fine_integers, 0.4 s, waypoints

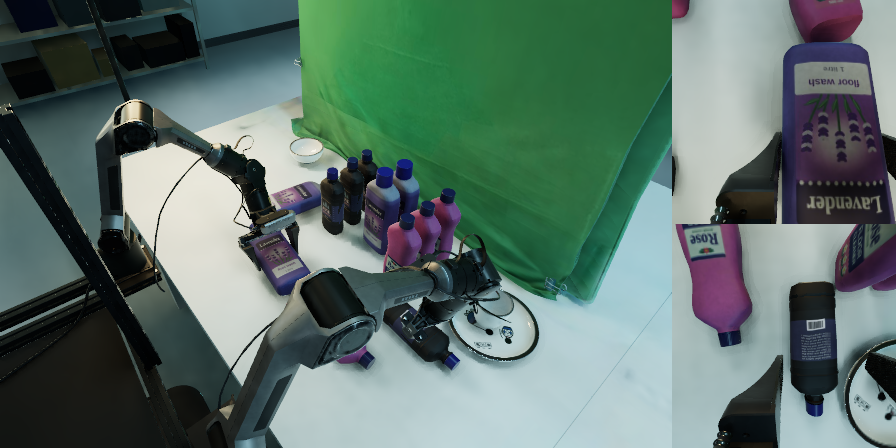R 413 -296 86, 3 32 -95, 100 2 3, 91. L 289 73 28, -6 -53 -85, -99 11 1, 95. Camera -8 -550 771, 45 58 -68, 79 -61 0
41265,-29575,8577,-20355,-20801,-3700,9093,28903,7311,2775,17838,-19917,5079,9512

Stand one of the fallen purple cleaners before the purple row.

41265,-29576,8577,-20356,-20801,-3700,9024,28891,6997,2371,17839,-19915,5106,9528
